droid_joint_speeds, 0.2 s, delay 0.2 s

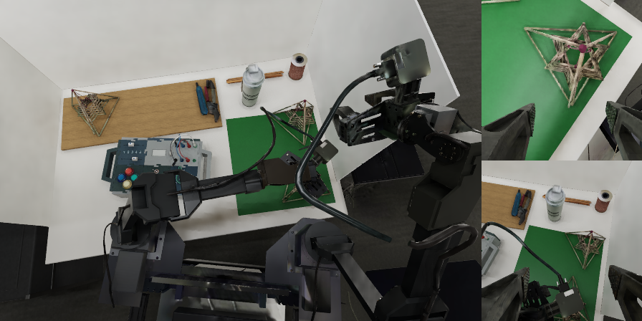R joints 8 -35 -8 10 88 -12, 236 -231 570, 66 29 -70, 41 -91 0, 68. L joints -73 27 -17 10 63 -32, 191 -217 220, 23 -23 -95, -71 -71 0, 64. Camera -23 -37 995, 31 2 -95, 7 -100 1

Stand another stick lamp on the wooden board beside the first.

[0.00, 0.00, 0.00, 0.00, 0.00, 0.00, 0.00, 0.01, -0.01, 0.01, 0.00, 0.00, 0.00, 0.05]
